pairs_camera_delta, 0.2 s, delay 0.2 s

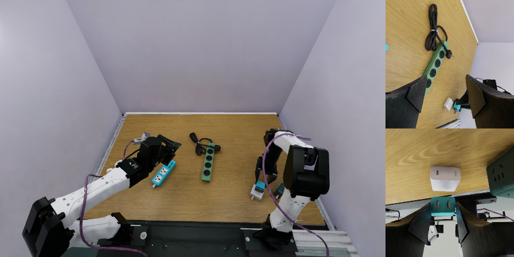R 325 256 777, -11 86 50, 90 30 -31, 40. L -82 96 763, 30 -31 90, 48 -77 -42, 64. Camera 828, -3 -67 -74

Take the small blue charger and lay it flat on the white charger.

R: position x=+2 y=+14 z=+14 rotation rx=+0.2 ry=+0.1 rz=+0.0 grip=-14 | L: rotation rx=+0.1 ry=+0.0 rz=-0.1 grip=-1
